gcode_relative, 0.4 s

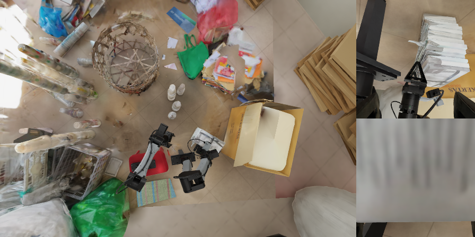R 52 -348 215, 12 -12 -99, -60 -80 2, 98. L 191 -95 345, -31 -56 -77, 88 -47 -2, 67. Camera 348 -75 1300, 0 -10 -100, -14 -99 9

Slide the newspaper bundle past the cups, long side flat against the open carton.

T1 G91 G1 X28.3 Y-20.6 Z4.9 A-1.4 B-2.9 C-0.7 S98.2
T2 G91 G1 X0.0 Y0.0 Z0.0 A0.0 B0.0 C0.0 S67.1
